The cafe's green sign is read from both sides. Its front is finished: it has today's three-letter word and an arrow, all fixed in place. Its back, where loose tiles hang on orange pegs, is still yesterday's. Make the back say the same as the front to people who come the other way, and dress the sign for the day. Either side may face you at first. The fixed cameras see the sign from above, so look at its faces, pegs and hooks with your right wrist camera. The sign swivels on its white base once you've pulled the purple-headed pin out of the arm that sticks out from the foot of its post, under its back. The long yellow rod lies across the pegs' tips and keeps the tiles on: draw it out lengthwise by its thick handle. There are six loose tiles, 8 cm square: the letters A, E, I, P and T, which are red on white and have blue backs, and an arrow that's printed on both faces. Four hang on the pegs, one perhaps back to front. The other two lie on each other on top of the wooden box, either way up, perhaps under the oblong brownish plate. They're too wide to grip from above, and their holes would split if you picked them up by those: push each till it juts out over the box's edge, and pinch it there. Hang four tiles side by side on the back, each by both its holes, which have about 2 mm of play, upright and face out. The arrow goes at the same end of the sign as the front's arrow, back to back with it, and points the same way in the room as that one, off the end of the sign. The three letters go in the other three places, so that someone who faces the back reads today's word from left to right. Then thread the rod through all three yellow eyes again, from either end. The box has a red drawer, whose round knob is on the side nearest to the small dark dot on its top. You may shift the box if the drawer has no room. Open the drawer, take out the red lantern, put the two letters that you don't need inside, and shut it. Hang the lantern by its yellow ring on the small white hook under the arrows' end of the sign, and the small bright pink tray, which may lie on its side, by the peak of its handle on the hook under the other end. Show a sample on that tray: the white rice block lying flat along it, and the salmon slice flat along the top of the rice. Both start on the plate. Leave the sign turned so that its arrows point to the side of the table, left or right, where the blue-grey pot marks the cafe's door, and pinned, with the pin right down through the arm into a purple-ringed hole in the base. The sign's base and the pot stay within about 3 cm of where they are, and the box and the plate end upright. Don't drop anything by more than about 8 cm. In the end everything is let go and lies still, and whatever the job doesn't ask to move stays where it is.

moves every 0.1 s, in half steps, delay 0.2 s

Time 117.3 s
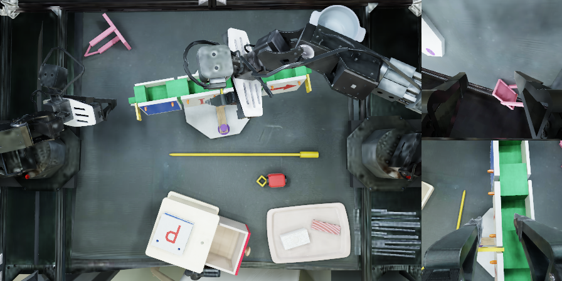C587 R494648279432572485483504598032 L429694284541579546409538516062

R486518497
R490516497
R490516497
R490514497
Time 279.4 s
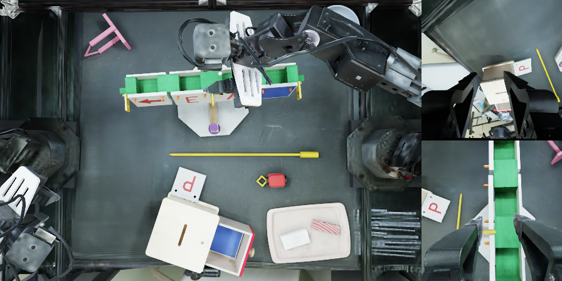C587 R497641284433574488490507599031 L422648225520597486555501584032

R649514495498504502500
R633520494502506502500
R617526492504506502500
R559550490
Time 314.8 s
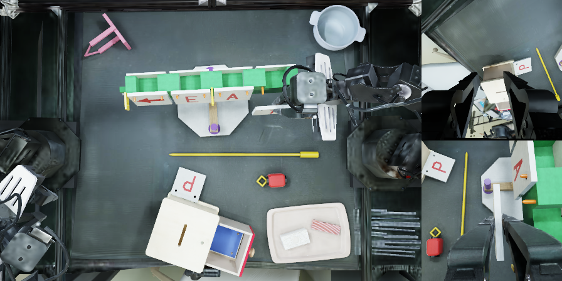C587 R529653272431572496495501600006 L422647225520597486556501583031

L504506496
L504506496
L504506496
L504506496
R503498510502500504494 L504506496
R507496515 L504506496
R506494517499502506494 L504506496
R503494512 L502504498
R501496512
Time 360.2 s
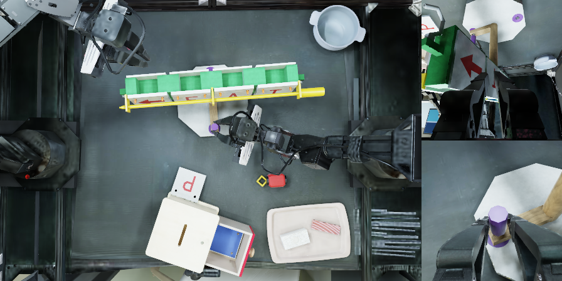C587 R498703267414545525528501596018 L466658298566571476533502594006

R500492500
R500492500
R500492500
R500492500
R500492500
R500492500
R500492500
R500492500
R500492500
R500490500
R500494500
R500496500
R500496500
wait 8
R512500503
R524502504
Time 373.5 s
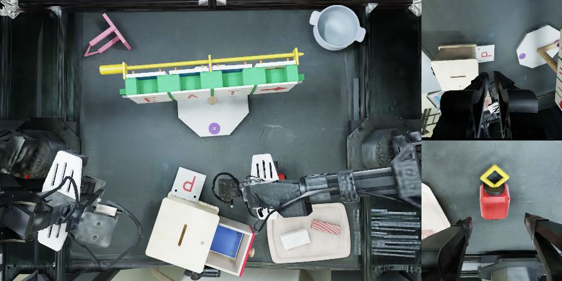C587 R539704231532595503492500600055 L448644235530595506529486595005

R506492501 L378526451482540516500
R502492500 L419522467488528515500
R502494500 L461518484497514512500
R502494500 L489518491503504510500
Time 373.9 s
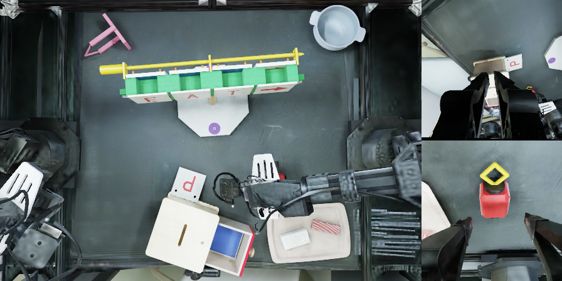C587 R540704231532595503492500600055 L425645226524596488552498586005

R502494500 L495518493503502508500
R500494498 L495516493503502508500
R500494500 L497516494503502508500
R500494498 L497516494503502508500
R500494500 L497516494503502506500
R500494500 L497516494503502506500
R500494500 L495516493503502508500
R500494500 L497516494503502508500
R500494500 L497516494503502508500
R500494500 L496516496503502506500
R500494500 L496516496503502506500
R502494500 L497516494503502506500
L499516494503502508500
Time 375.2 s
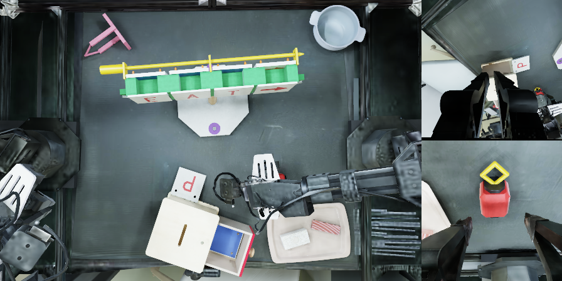C587 R540704231532595503492500600055 L423646225523596485554500584005

L497516494503502508500
L497516494503502508500
L497516494503502508500
L499516494503500508500
L499516494503502508500
L499516494503502508500
L499516494503500508500
L496514496503502506500
L499516494505502509500
R504518498 L498516496505500509500
R508532499 L499516494503500508500
R508530497 L499514494503502506500
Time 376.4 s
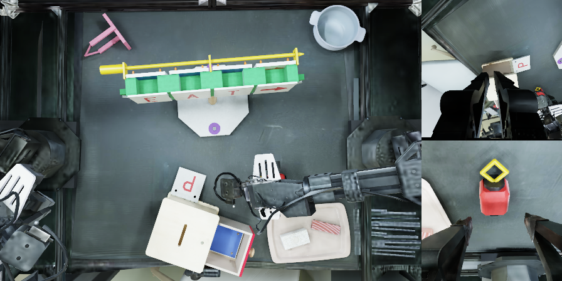C587 R540703231532595503492500600055 L422646225522596485555500584005

R510530499 L499514494503502506500
R508530499 L499514494503500506500
R508530499 L499516494503500508500
R506522499 L497514494503502508500
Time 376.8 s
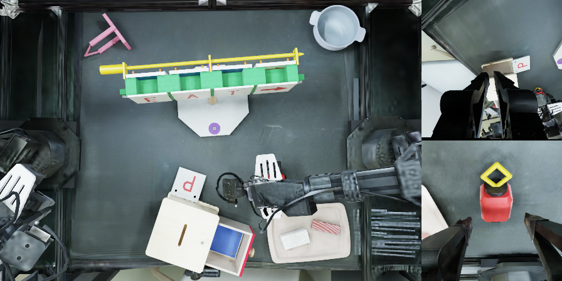C587 R541707231531595503492500600055 L422646225522596485555500584005

R506522501 L497514494503502508500
R506522499 L499514494503500506500
R508524499 L499514494503500506500
R508524499 L499514494503502506500
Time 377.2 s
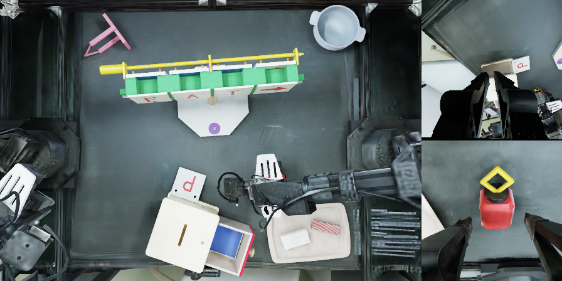C587 R542710231531595503492500600055 L422646225522596485555500584005

R508522501 L499514494503502506500
R506516501 L499516494503502508500
R504512500 L499516494503502508500
R502510498 L499514494503502506500
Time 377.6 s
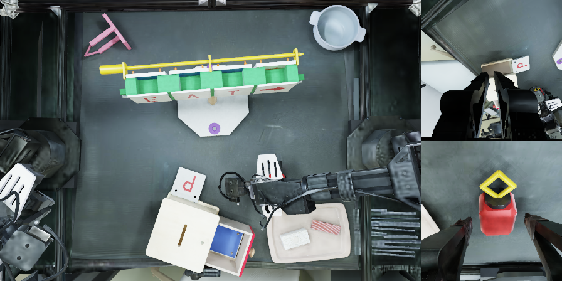C587 R543712231531595503492500600055 L422646225523596485554500584005

R502510500 L499514494503502506500
R502510500 L499516494503502508500
R502508500 L499516494503502508500
R502508500 L499514494503500506500
R502508498 L497514494503502506500
R502508500 L499516494503502508500
R502508500 L499516494503502508500
R502508500 L499516494503500508500
R502508500 L497514494503502506500
R502508500 L497514494503502506500
R502506500 L499516494503502508500
L499516494503502508500
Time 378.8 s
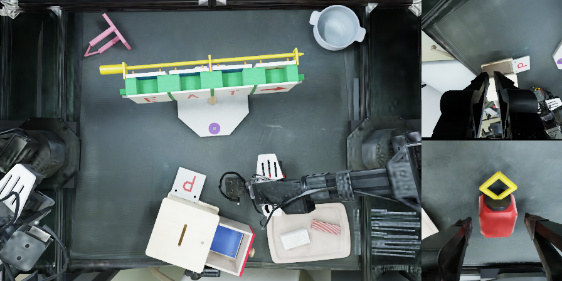C587 R543713231531595503492500600055 L422646225523596485555500584005

L499516494503500508500
L499516494503502508500
L499516494503502506500
L499516494503502508500
L499514494503502506500
L498516496505500509500
L499516494503502508500
L499516494503500508500
L499516494503500508500
L498516496505502507500
R498500500502500498460 L498516496505502507500
R500498500502500498460 L499516494503500508500
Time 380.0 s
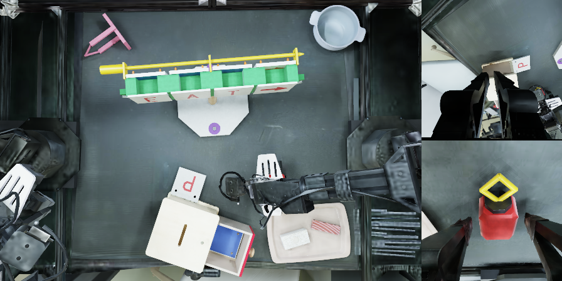C587 R543714231532595503492500600055 L422646225523596485555500584005

R498498500500500500460 L497516494503502508500
R496498498500500502465 L499516494503502508500
R496498498500500502465 L499516494503500508500
R494498499500500502465 L499516494503500508500
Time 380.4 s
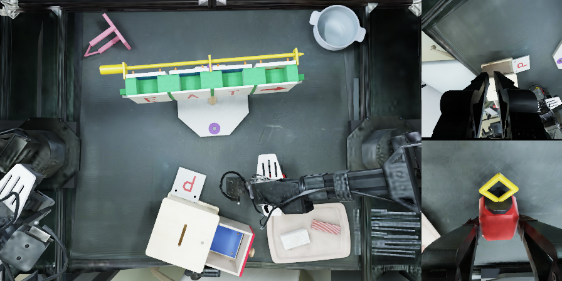C587 R544714231533594503492500600036 L422646225523596485555500584005

R496498500 L499516494503502508500
R496498500 L499516494503502508500
R496498500 L499516494503500508500
R496498500 L499516494503500508500
R496498500 L499516494503502508500
R496498500 L499516494503502508500
R496498500 L499516494503500508500
R496498500 L498516496503500506500
R496498500 L498516496503500506500
R496498500 L499514494503500506500
R496498500 L499516494503500508500
R496498500 L499516494503502508500
R496498500 L499516494503502508500
R496498500 L499514494503500508500
R496498500 L499514494505502509500
R496498500 L499514494505502509500
R496498500 L498514496503500506500
R496498500 L501514494503500506500
R496498500 L499514494503502506500
R496498500 L499514494503502506500
L499514494503502506500
L499514494503502506500
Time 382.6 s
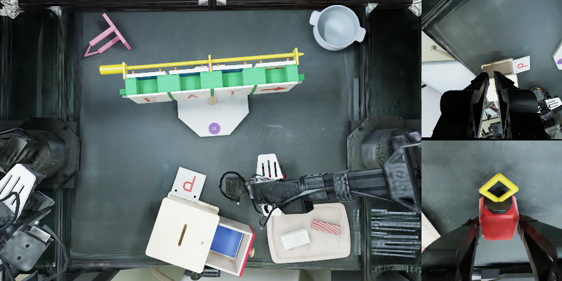C587 R544714231532595503492500600036 L422646225522596485555500584005

L499514494503502506500
L499514494503502506500
L499514494503502506500
R500480500 L499514494503502506500
R498460500 L499512494503500506500
R500448504494498499490 L498510496
R503446508490498501490 L498506498
R525452533467498505490 L500504500
